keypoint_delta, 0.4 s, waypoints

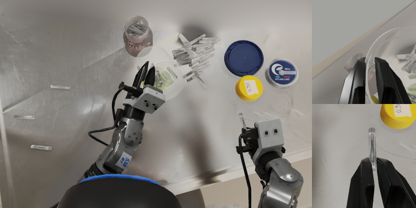R 227 645 106, -17 68 72, 98 3 20, 7. L -16 561 243, 29 -4 96, 83 51 -23, 10. Camera 700, 0 96 26, 100 0 0

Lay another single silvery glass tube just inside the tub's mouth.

R462446569415496435392502448 L500500500492495502508505498
